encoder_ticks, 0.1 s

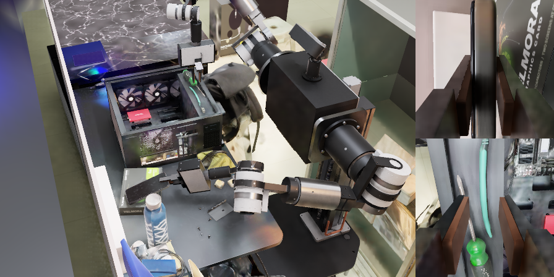R joints 56 58 -32 -108 135 82 -26, 301 -370 300, 0 0 -100, 100 -9 0, 20. L joints -15 106 49 -103 -12 74 -59, 551 -43 107, 87 -40 -28, -30 1 -95, 12. Camera 821 1153 1392, -26 -70 -66, -94 35 0
2688,2711,1684,824,3580,2981,1750,20,1874,3253,2602,873,1915,2886,1376,12

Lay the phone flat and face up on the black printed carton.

2688,2711,1684,824,3580,2981,1750,18,1894,3242,2590,878,1927,2893,1399,0
